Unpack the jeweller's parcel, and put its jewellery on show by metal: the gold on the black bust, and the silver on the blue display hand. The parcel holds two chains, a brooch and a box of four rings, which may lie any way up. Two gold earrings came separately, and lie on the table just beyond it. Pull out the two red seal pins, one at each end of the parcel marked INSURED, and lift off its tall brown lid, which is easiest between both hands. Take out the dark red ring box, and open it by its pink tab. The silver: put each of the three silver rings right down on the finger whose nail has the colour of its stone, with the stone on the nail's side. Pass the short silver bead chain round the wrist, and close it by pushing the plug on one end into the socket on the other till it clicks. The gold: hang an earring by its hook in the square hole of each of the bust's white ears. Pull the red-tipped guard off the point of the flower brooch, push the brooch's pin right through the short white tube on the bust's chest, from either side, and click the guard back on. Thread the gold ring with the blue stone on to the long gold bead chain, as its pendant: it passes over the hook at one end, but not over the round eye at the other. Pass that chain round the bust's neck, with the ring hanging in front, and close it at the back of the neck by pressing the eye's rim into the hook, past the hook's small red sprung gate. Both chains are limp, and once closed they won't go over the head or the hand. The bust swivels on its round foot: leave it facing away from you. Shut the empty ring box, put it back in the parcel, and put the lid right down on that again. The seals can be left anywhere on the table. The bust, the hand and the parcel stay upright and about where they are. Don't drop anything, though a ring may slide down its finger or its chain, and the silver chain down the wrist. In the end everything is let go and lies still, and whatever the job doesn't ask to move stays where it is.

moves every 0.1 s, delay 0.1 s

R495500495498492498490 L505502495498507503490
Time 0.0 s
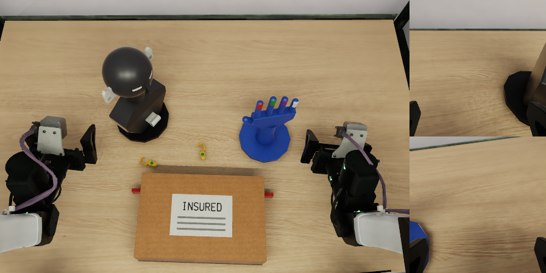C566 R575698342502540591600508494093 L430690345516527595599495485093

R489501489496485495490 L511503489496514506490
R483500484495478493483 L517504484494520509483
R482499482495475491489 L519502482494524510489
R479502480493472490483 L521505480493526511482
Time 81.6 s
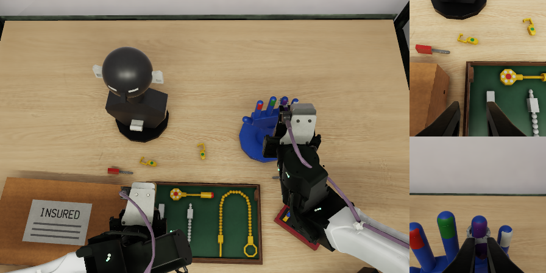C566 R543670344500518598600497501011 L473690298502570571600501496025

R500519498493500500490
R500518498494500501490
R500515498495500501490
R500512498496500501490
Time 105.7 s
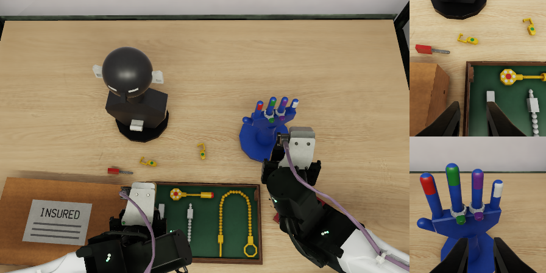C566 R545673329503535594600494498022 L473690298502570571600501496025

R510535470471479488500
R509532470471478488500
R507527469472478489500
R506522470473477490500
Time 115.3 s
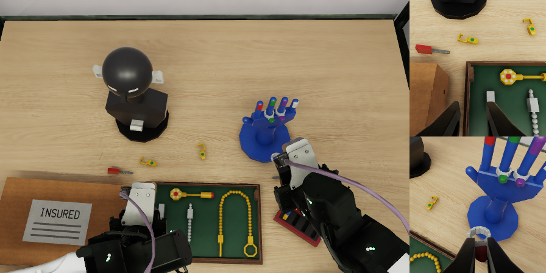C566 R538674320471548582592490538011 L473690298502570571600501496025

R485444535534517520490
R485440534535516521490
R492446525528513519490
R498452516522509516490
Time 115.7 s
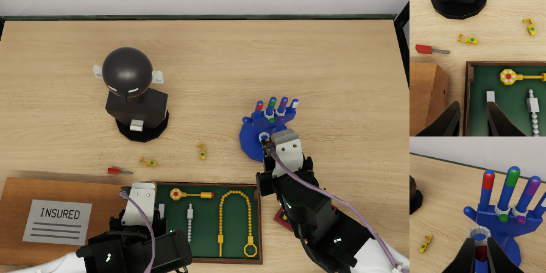C566 R532670329478529593596491526011 L473690298502570571600501496025

R503455508517506513490
R503464504513504510490
R502473502509503507490
R502477501508502506490
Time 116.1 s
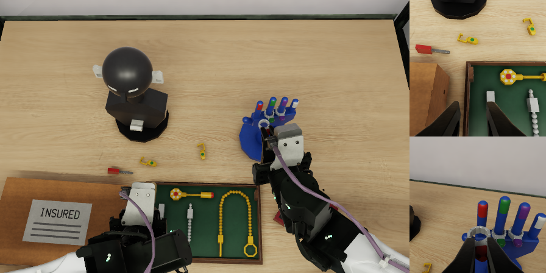C566 R533664330481519596598496521011 L473690298502570571600501496025

R501480501507501505490
R500484501505500504490
R499491500503500502490
R499497500
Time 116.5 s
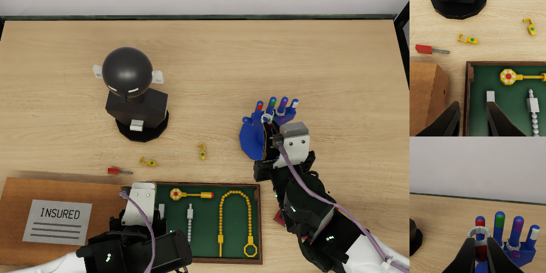C566 R533659331481512597598500519011 L473690298502570571600501496025

hold
hold
hold
hold
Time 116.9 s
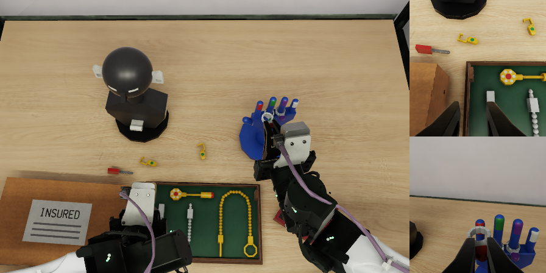C566 R533659331481511598598500519011 L473690298502570571600501496025

hold
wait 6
R498500509502503501490
R497498516504505503490
R497496519505506504490
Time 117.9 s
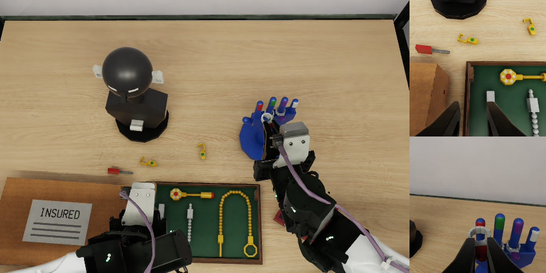C566 R532660332482512598598499518011 L473690298502570571600501496025

R499489519507506506490
R501482516509506508490
R503479516509506508490
R504484515508507507490
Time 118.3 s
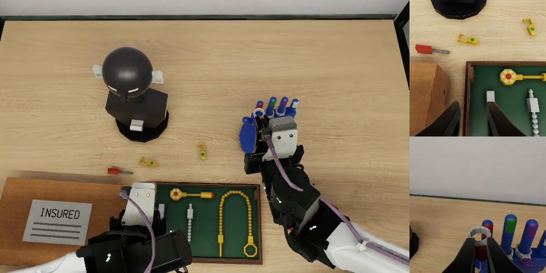C566 R529662336484510598599499516011 L473690298502570571600501496025

R506487511506506506490
R506490510506505505490
R506492509505504504490
R505495510504503504490
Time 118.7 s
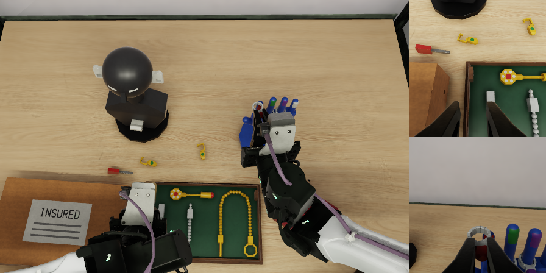C566 R529661338487507599599501513011 L473690298502570571600501496025

R506495509503503503490
R505493507504502503490
R505491505504502503490
R504491504503501503490
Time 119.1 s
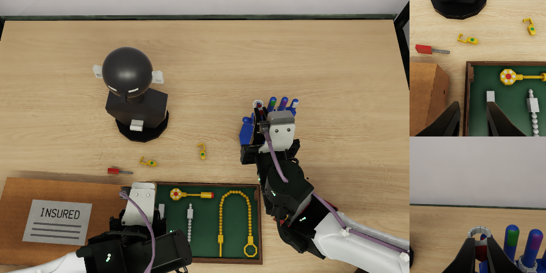C566 R529662340488506599599502512011 L474690298502570571600501496025

R504493504503501503490
R504493504502501503490
R503493503502501503490
R501496502
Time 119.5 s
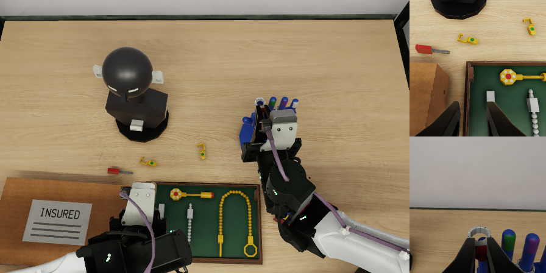C566 R531661340489505599599503510011 L474690298502570571600501496025

R499497501
R499499500
hold
hold
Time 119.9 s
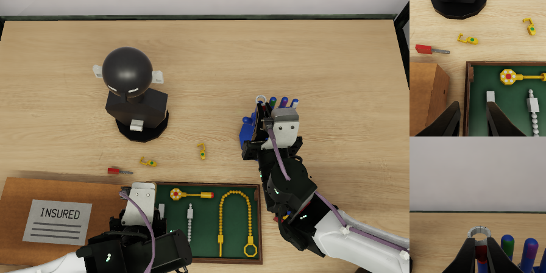C566 R530660341489504599599504511011 L474690298502570571600501496025

hold
R501505500498500500490
R502510501497501499490
R502515501495501499490
R502521501493501498490
R502527500491501498490
R502529500490501498490
R502530500490501498490
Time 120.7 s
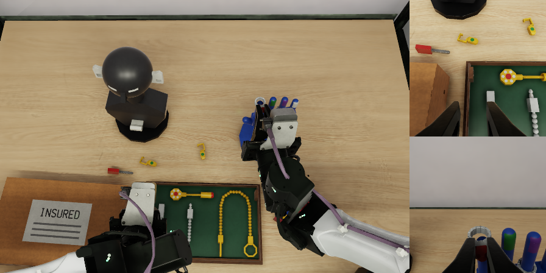C566 R530663341490507599599504510011 L474690298502570571600501496025

R502527499491501497490
R501528498490501496490
R501525498491501497490
R501521497493501498490
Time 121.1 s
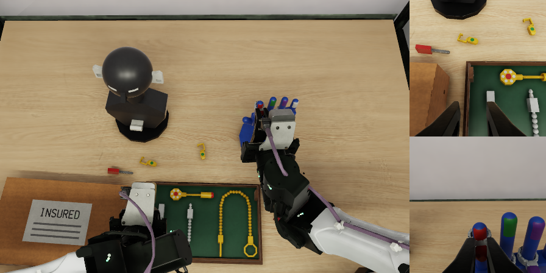C566 R531668342491513599600504509011 L474690298502570571600501496025

R501522497493500497490
R501522497493500497490
R501521497493500497490
R501519497494500498490
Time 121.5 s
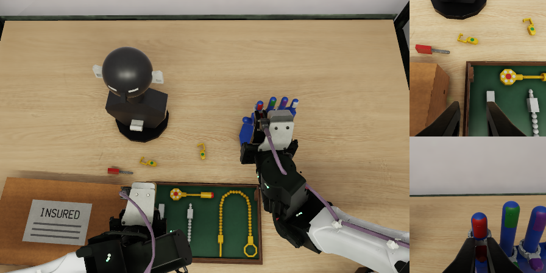C566 R531670342491515598600504509011 L474690298502570571600501496025

R501517497495500497490
R502515497495500497490
R502513497496500497490
R502513497496500498490
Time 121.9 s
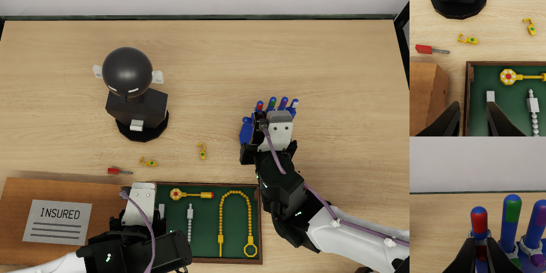C566 R531672342491517598600504508011 L474690298502570571600501496025

R502512497496500498490
R502511497496500498490
R501510497497500498490
R501509497497500498490
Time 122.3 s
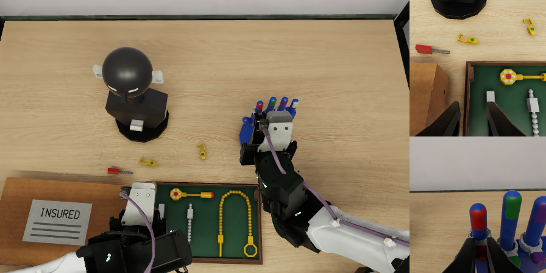C566 R531672342491518598600504508011 L474690298502570571600501496025

R501508497498500498490
R501508498498500498490
R502506498
R502505498
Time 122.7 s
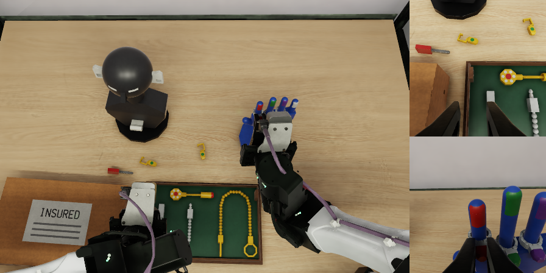C566 R531674341491519598600504508011 L474690298502570571600501496025

R502503499
R502501499
R502500500
hold
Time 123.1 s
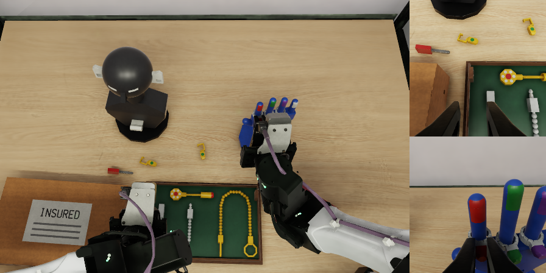C566 R531675341491520597600503509010 L474690298502570571600501496025

R502500500
R502500500
R502500500
R502500500
R502499500
R502499500
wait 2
R502499500500501500514 L505511491501501500500
R502499500500501500512 L511522482502502499500
R501499500500501500511 L513529477503502498500
R497494489501499501500 L511532497504499498500
R494491478502499502500 L510527520505497495500
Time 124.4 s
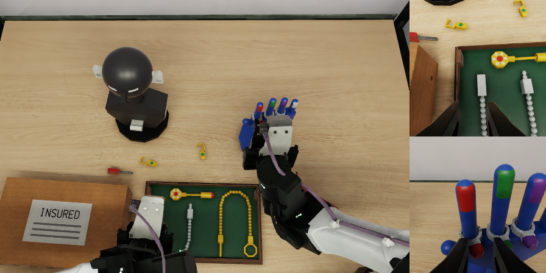C566 R533677340495523597600500505022 L477698291505571570599504489025

R494491467501499502500 L512523538506496494500
R486498465496496502500 L510514531506498494500
R481507468490494501500 L511505519505501496500
R482513476488494500500 L510498508503503496500
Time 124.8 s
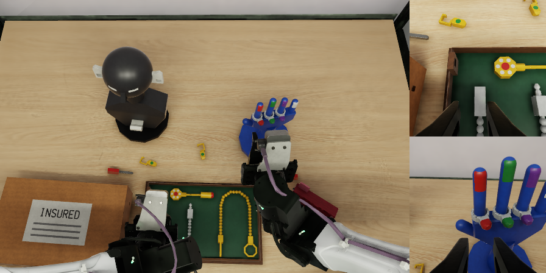C566 R530676330491525597600499509022 L479704299504569572600500494025

R479519476485493498500 L505498505502502498500
R474517475484492499500 L501499504
R474509479487493501500 L499500503
R472510477485492501500 L498501502
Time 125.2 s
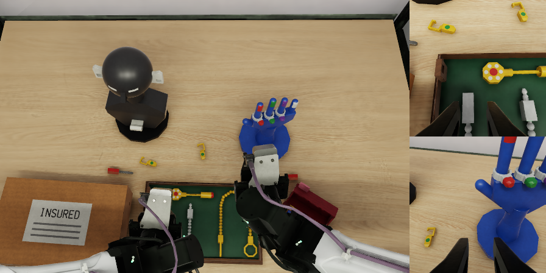C566 R525684322487540591598494516022 L481703300507568573600498492025

R472514475483492501500 L498501501
R473512477485492502500 L498501501
R470515474483491501500
R472518475483491500500
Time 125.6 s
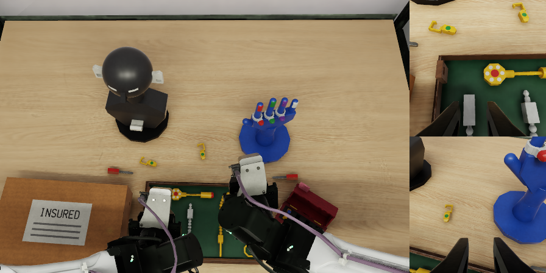C566 R520688316484551585597494522022 L480704301507567574600498492025

R471517475483491501500
R476511481487493502500
R479509483488494503500
R480506485489495503500
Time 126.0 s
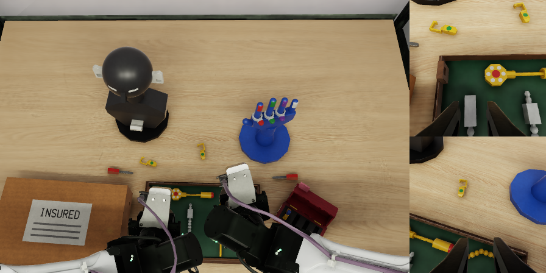C566 R516693310482561577596493528022 L480704301507567574600498492025

R478505486490495503500
R478504487491495503500
R480503488492495504500
R481502489492495504500
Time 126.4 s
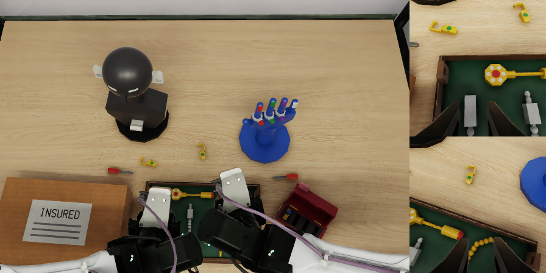C566 R514695307481566572595493531022 L480704301507567574600498492025

R483499492494496505500
R484497494495497505500
R485496495496497505500
R485495496497498505500
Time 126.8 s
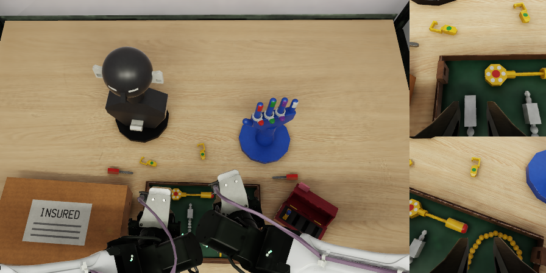C566 R513697306480569570594494533022 L480704301507567574600498492025

R485495496497498505500
R485494497498498505500
R487495498498498504500
R492498498498498503500
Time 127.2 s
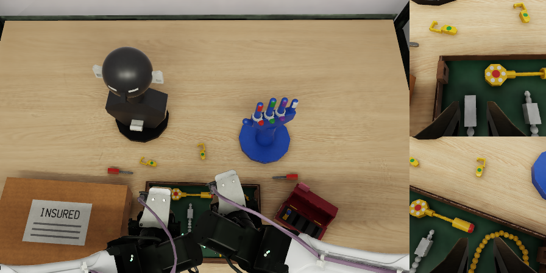C566 R510696305478569568594497534022 L480704301507567574600498492025

R496500499
hold
hold
hold
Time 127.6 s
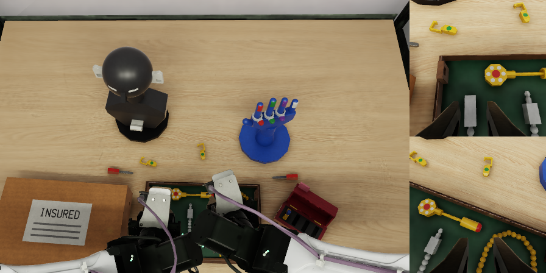C566 R509696304476570567594499535022 L480704301507567574600498492025

R501499502
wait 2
L499506499500499501500
L498510498499499501500
L497514498498498502500
L497514498
L499514498
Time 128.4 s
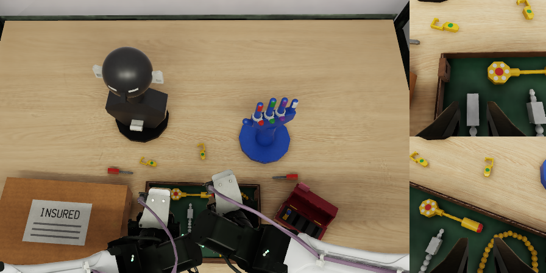C566 R509695304475570567594500535022 L479706300505568573600501493025

L501513499498498500500
L501513499
L502514499498498501500
L502512499
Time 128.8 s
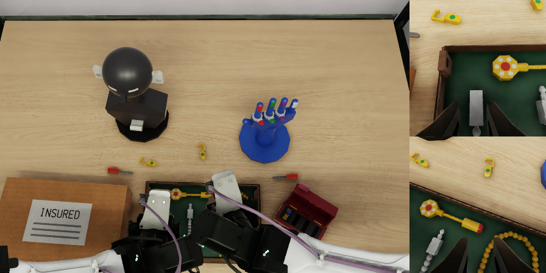C566 R509695304475570567594500535022 L479708300503569572600502494025

L502509499
L503505500
L504503500
L503503500
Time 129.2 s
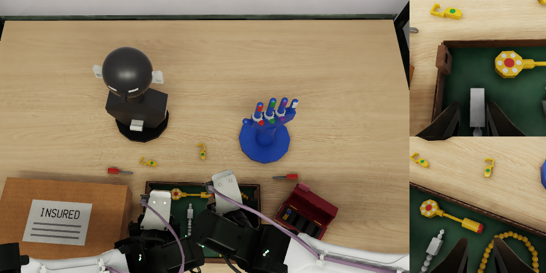C566 R509695304475570567594500535022 L479710300502569572600503495025

L503503499
L503503499
L503502499
L503501500
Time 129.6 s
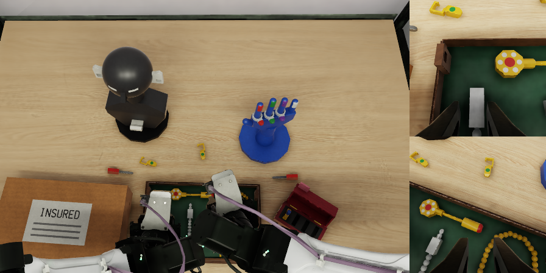C566 R509696304475570567594499535022 L479711300501570572600503496025

L503499500
L503499499
L502499499
L502499500
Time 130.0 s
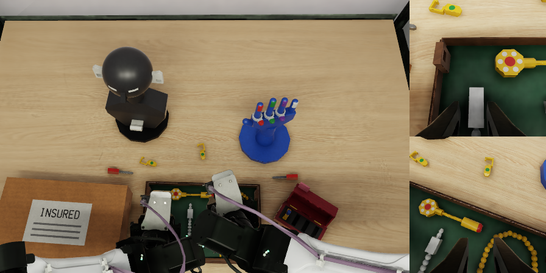C566 R509696304475570567593499536022 L479711300502570571600502496025

L502499500
L502499500
L502498500
L501499500
L501499501
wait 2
L501499500500501500475
L500499500500501500475
L500500500500500500487
L500500500500500500489
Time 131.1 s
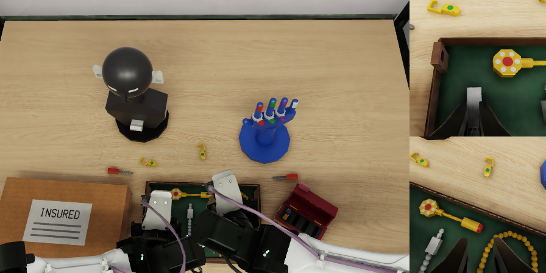C566 R509696304475570567593499536022 L479711300502570571600502496012

L500499500500500500489
L500500500500500500489
L499487500502502499490
L497474500505503498490
L493469501505510498490
L486472502504517500490
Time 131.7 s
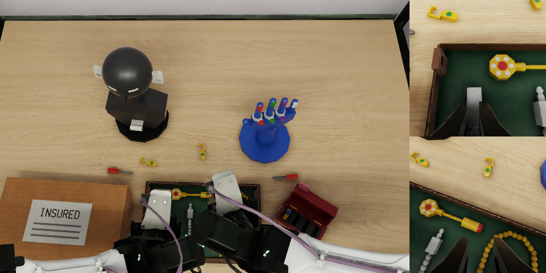C566 R509696304475570567593499536022 L481705301508568573600496493012

L479486502502522505490
L477496503500525508490
L483499502500528508490
L488498501499530507490
